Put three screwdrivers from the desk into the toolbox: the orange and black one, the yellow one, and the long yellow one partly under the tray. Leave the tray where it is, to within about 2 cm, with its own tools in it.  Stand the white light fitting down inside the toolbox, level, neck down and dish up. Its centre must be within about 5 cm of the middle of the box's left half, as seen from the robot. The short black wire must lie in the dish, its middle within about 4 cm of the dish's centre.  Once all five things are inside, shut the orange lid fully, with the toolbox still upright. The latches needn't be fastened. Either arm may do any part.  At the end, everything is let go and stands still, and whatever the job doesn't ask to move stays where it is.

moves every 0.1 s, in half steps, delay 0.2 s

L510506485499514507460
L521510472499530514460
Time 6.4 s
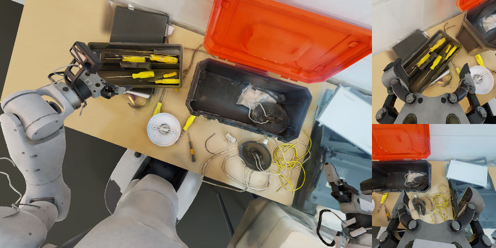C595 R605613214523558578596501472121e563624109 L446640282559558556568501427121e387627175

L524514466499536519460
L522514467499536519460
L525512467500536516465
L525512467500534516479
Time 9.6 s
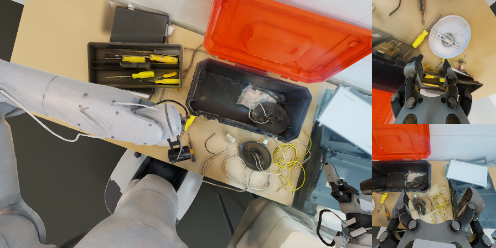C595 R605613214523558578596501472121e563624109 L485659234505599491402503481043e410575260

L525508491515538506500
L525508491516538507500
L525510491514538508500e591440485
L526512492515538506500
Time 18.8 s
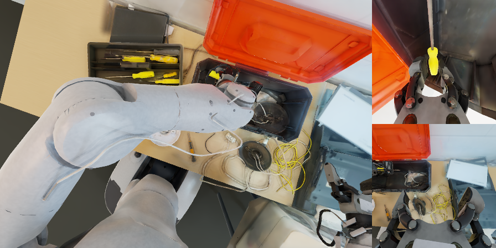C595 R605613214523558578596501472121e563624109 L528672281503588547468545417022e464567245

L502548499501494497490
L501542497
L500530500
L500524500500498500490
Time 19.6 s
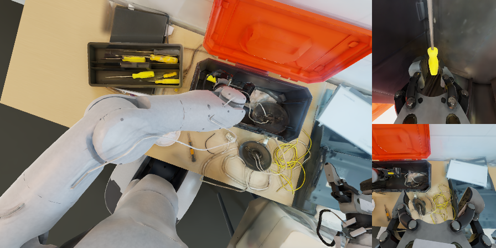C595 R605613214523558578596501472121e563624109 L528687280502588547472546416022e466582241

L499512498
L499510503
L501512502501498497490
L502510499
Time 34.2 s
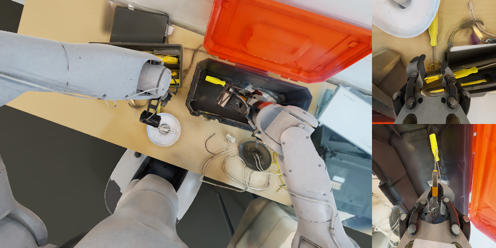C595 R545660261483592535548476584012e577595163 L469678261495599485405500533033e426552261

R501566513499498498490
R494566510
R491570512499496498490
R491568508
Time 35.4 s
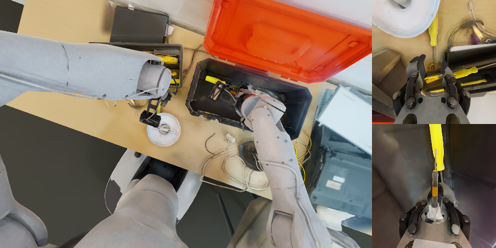C595 R544688268483592536544474586012e566603172 L469678261495599485405500533033e426552261

R498516501500498500490
R498514501
R499516498
R498514501e496494509
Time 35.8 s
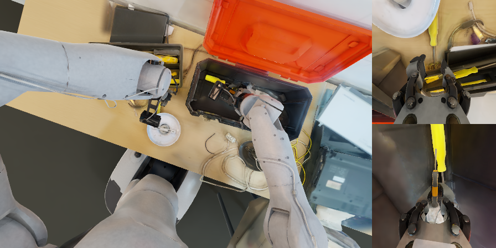C595 R543690268482591536543474586012e565603173 L469678261495599485405500533033e426552261

R499512498e498492508
R503502501
hold
hold
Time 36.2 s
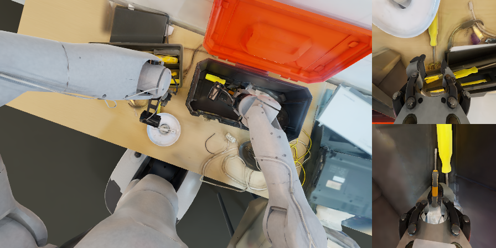C595 R543692268482592536543474587012e564603173 L469678261495599485405500533033e426552261

hold
R501500502500500500514 L498514497500500500521
R501500502500500500510 L499526494500500500521
R504472491500500500508 L499528494500500500513
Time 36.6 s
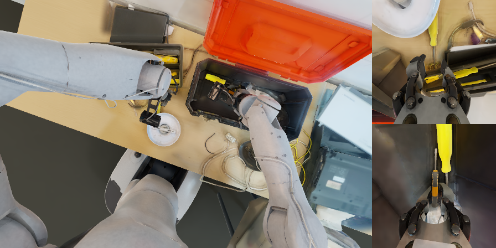C595 R543692268482592536543474587017e565602173 L469679261495599485405500533046e426553261

R509444479 L502524495
R516428475503502501500 L502520495
R515452482 L502514495
R513454483 L502510496
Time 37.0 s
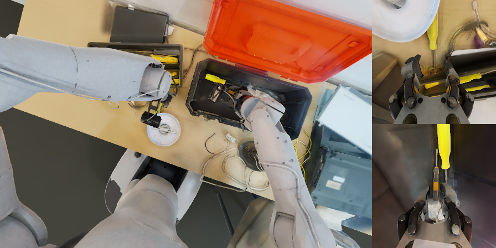C595 R544683265482592536543475586021e569600170 L469684260494599485406500533053e427556261

R512442477501502502500 L503510498
R517428477 L503512498
R514452485 L503510498
R514454480 L503508498
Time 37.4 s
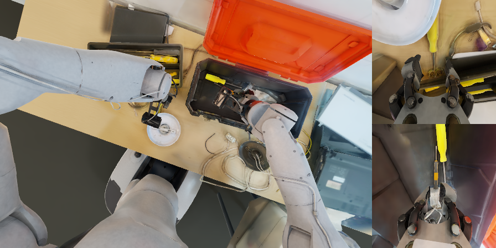C595 R546673261482591537545475586021e576597164 L468686259494599485405500533053e428558261

R514446469501502502500 L503510498
R521436468 L502512496
R526442460502506503500 L502512496
R526448453504508507500 L502510496
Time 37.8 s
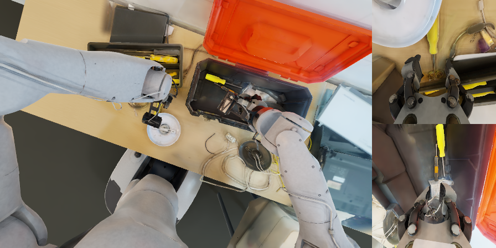C595 R549663255481591537546475585021e582593157 L468688259494599485405500533053e428559261

R530456451506508506500 L503510498
R531464446504512507500 L503508498
R530470439505514509500 L503508498
R531476434506514510500 L503508498
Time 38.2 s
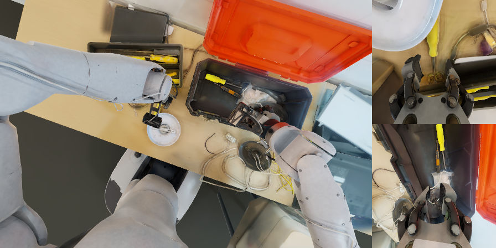C595 R553653246479589541552475582021e587589144 L468690259494599485405500533053e429561261

R531482429504514511500 L503508498
R533486428504514511500 L503506498
R533486428504514511500 L503506498
R524494449501510506500 L502504499
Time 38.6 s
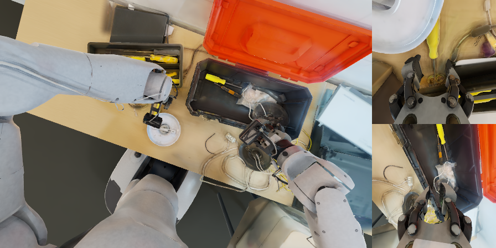C595 R558648234476585547561476575021e591586129 L468691258494599485405500533053e429562261

R525492451503510505500 L502504499
R523488443505512509500 L502504499
R533488428503514510500 L502504499
R524494449501510506500 L503502501
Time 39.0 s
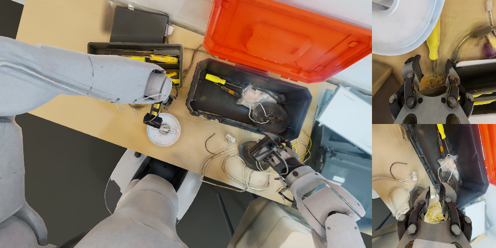C595 R563646223474582551568478569021e590582114 L468692258494599485405500533053e430563261

R525488451502510508500 L504502500
R524476445504512511500 L503504498
R532474436503516510500 L503504498
R530462444504512507500 L502504499
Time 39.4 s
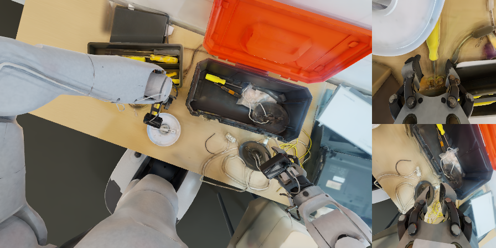C595 R568641211473578556576481562021e587575099 L468693258494599485405500533053e430563261

R528450452504510507500
R527444462503510505500
R518462476501506502500
R513468483503504501500
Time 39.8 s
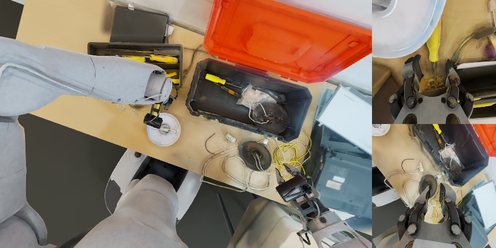C595 R572633203472575559581485557021e582570090 L468693258494599485405500533053e430564261

R510468485502504503500
R513468486 L500502500
R511474487503504501500e489480485
R508478491e490480487
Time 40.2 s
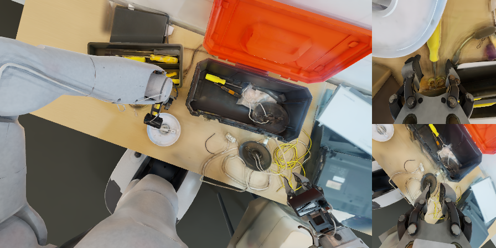C595 R574627200472574561582486555021e579566085 L468694258495599485405500533053e430564261

R505488488
R504490491498502501500
R505490493
R503490494
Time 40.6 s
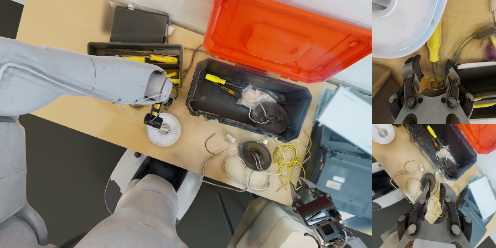C595 R575623199473573562583485553021e578564083 L468694258495599485405500533053e430564261

R503490494501502502500
R503488494
R502492496
R502496499
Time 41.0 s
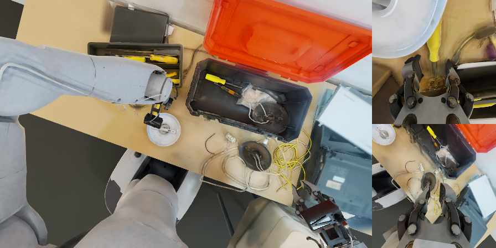C595 R576621197473573563584486552021e577563082 L468694258495599485405500533053e430564261

hold
hold
hold
L500500500500500500460
L500500500500500500460
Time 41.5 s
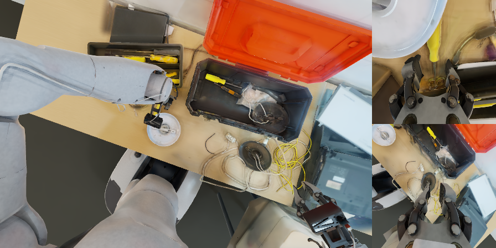C595 R576621197473573563584486552021e576563081 L468694258495599485405500533053e430564261

L500500500500500500460
L500500500500500500478
L500500500500500500491
L500500500500500500491
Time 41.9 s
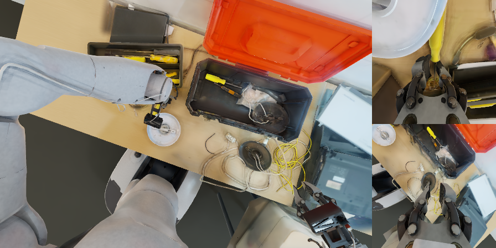C595 R576621197473573563584486552021e576563081 L468694258495599485405500533010e430564261

L500500500500500500491
L487492505500516500491
L474486510500532500491
L464482509500538500491
L462482506500538500491
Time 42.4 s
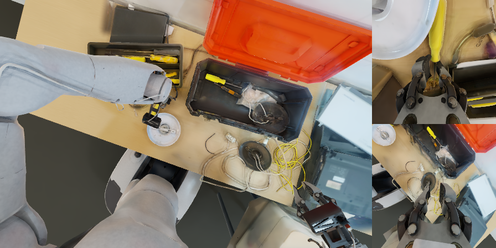C595 R576621197473573563584486552021e576563081 L466693259494599485410501543010e430562261

L458486482501522502491
L455492461501506502491
L454494443
L453494442
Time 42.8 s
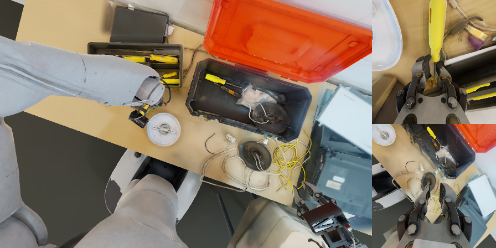C595 R576621197473573563584486552021e576563081 L459690256492599487418500558010e428557261

L469496462
L469496462
L464496453
L470496459e471504502
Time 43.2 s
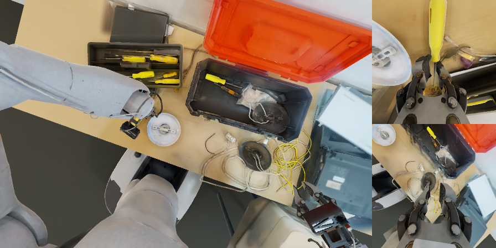C595 R576621197473573563584486552021e576563081 L453690247492599488418500558010e423556262

L479478471e468490500
L482462473
L488432479
L494412494
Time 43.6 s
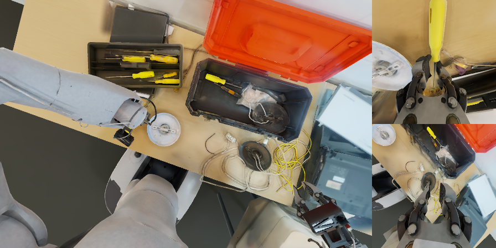C595 R576621197473573563584486552021e576563081 L447686239491599487418500558010e417552261

L502404503
L502404503
L502442503
L502478503
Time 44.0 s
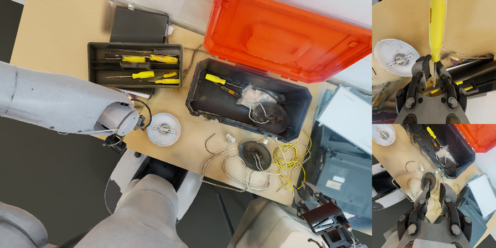C595 R576621197473573563584486552021e576563081 L446668238491599486419500558010e411541258

L497498499
hold
hold
hold
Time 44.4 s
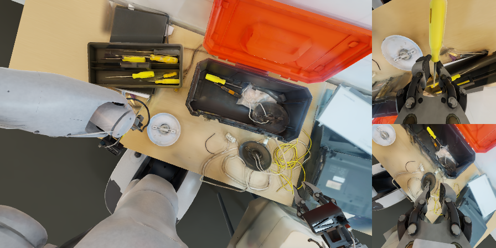C595 R576621197473573563584486552021e576563081 L447666239491599487418500558010e407536256

L501472502497484502492
L503446505492468502492
L519442512493464499492
L528452514493464499492
L545464514493464499492
L555472515493462499492
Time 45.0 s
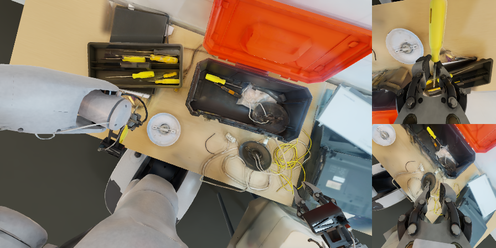C595 R576621197473573563584486552021e576563081 L448656239493597478407501536010e403534254

L562482516493464499492e533496506
L565490514493464499492e548494507
L566492515495466503492
L567494513493464504492
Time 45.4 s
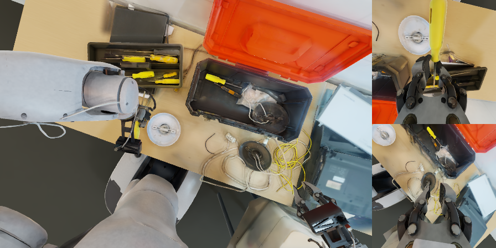C595 R576621197473573563584486552021e576563081 L460651241500596471400502509010e405534254

L569494512492464502492
L566494511491466500492e554494502
L569492512491466500492e560486496
L564494516495464503492
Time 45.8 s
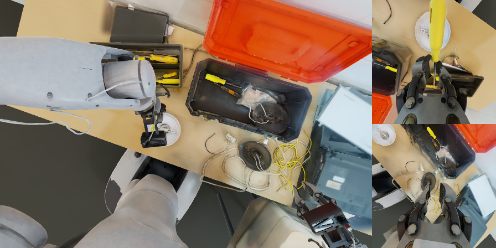C595 R576621197473573563584486552021e576563081 L474650243507593465402500481010e414534256

L564494516495464503492
L563494510492466502492
L566494511492466502492
L566494511492464502492e554494490
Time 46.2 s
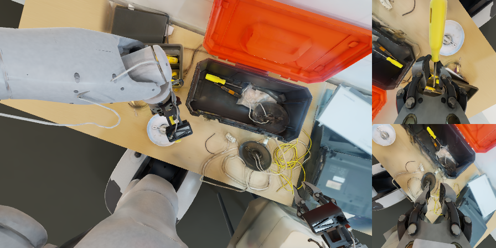C595 R576621197473573563584486552021e576563081 L486648245515592463410497456010e424533255

L568492510492464502492e553494488
L563494515495466503492
L563494515495466503492
L562496513493464504492
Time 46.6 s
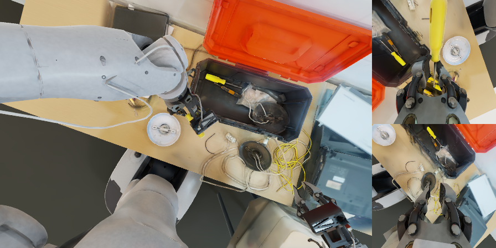C595 R576621197473573563584486552021e576563081 L500646247524589462425492434010e433533254

L564496512492464502492
L564496512492464502492
L563496510492466502492
L564496512493466504492
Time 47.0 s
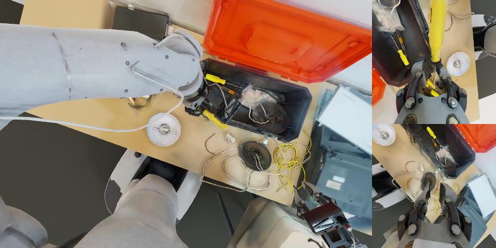C595 R576621197473573563584486552021e576563081 L514645249533587463446485417010e440534252

L561498511493464504492e521520500
L560502509492464502492e514524504
L557512502490466499492
L550526504494468501492
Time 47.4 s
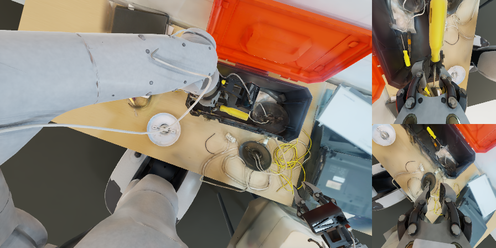C595 R576621197473573563584486552021e576563081 L526644252540586468471479407010e446537251

L531550498495480503492
L520566498496490500492
L511556499497494499492
L503560498498496501492e504552511
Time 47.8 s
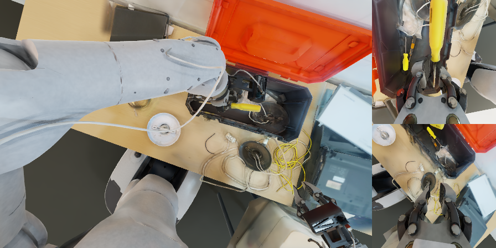C595 R576621197473573563584486552021e576563081 L534654253545585472487475404010e450546252

L502566499498496501492e502560512
L500576496497494502492
L502548499
L502550496500496500492
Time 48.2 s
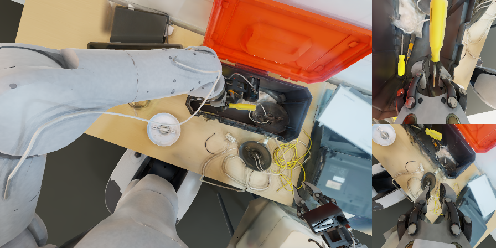C595 R576621197473573563584486552021e576563081 L534665253545585473490474404010e452555253

L502562499500494500492
L497574495498494501492
L498546497e498544501
L498538497500500512492e508538493
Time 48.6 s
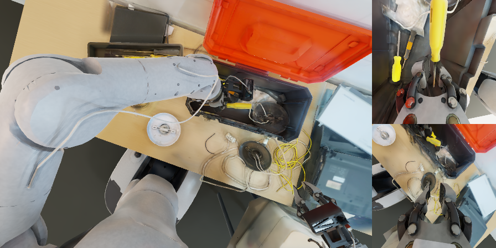C595 R576621197473573563584486552021e576563081 L534676253546585474494473404010e454563253

L503536498499500519492
L508534493501500518492
L507530492502500515492
L506524494501500513492
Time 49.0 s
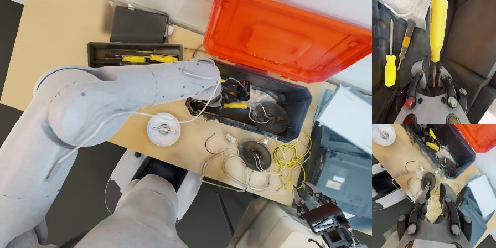C595 R576621197473573563584486552021e576563081 L533684253537589474497473404010e457571250

L504520495501500511492
L504516495499500507492
L502514496499500507492
L502512496501500506492
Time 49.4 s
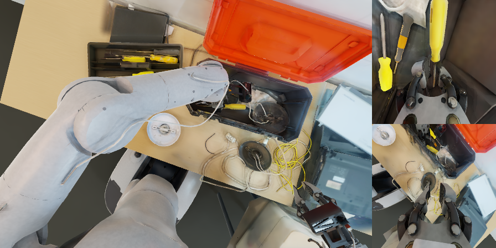C595 R576621197473573563584486552021e576563081 L533689252529592475500474404010e461576247

L504512495501500506492
L502510496499500507492
L502510496
L503508498500500504492
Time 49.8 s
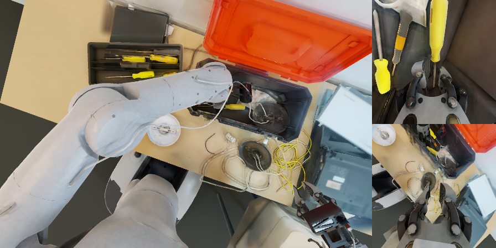C595 R576621197473573563584486552021e576563081 L533690252524594475501474403010e463579245

L502504496
L504502495
hold
hold
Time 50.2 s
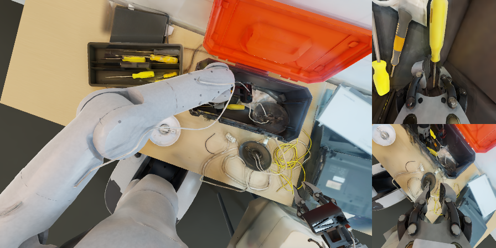C595 R576621197473573563584486552021e576563081 L533691252523594475501474403010e464581243

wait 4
L500498500500500500524
L500498500500500500524
L500500500500500500518
hold
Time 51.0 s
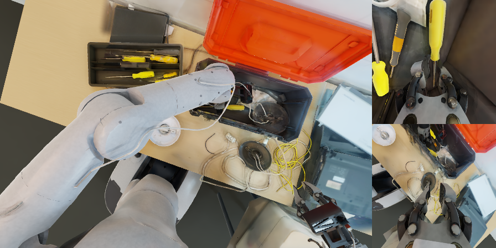C595 R576621197473573563584486552021e576563081 L533692251523594475501474403029e464581243

hold
hold
hold
L491458512
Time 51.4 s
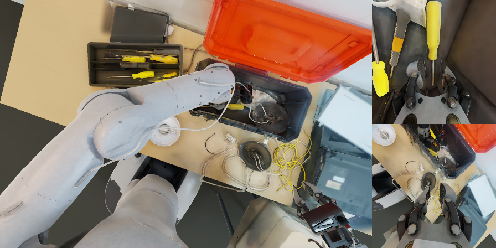C595 R576621197473573563584486552021e576563081 L533692251523594475501474403031e463578244

L481418523503502501500
L480392537
L478390533
L475394528503502501500e450424533
L475398528e445434529
